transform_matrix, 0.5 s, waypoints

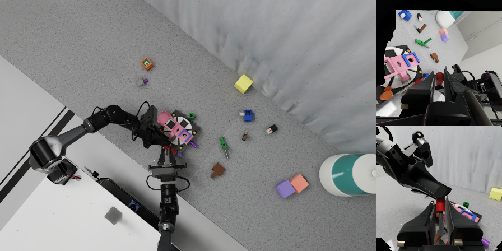R 341 -25 150, 75 66 -1, 66 -75 -1, 16. L 357 -5 169, 24 -88 -42, -57 -48 67, 16. Camera 274 -165 1503, 13 9 -99, 61 -79 1
right matrix: 0.015 0.660 0.752 0.341 0.004 -0.752 0.660 -0.025 1.000 -0.007 -0.014 0.150; gripper: 0.016
left matrix: 0.786 -0.570 0.239 0.357 -0.079 -0.476 -0.876 -0.005 0.613 0.669 -0.419 0.169; gripper: 0.016

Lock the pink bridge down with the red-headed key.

right matrix: 0.014 0.660 0.752 0.341 0.003 -0.752 0.660 -0.025 1.000 -0.007 -0.013 0.150; gripper: 0.032
left matrix: 0.786 -0.570 0.240 0.357 -0.078 -0.477 -0.876 -0.005 0.613 0.670 -0.419 0.168; gripper: 0.000
